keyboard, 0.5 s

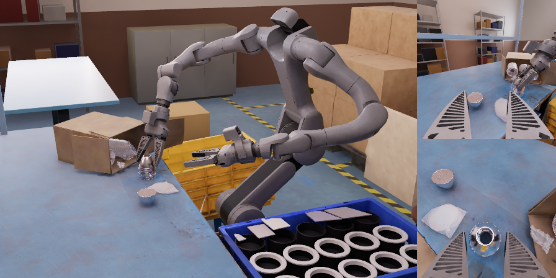R -258 787 1880, -25 86 -43, -86 0 50, 84. L -62 681 1646, -93 26 25, 26 0 96, 87. Camera 857, 0 34 94, 100 0 0

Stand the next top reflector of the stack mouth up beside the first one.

R> f3
